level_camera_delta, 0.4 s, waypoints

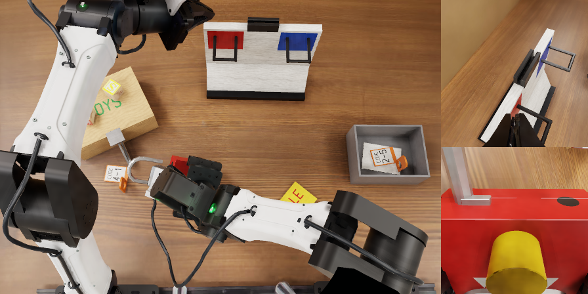R -67 857 228, -22 81 54, 28 -47 83, 76. L -29 620 462, 78 50 38, 43 1 -90, 0. Camera 910, -1 94 33, 100 1 0

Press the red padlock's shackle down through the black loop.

R507473541520528530483 L512490495501504497500
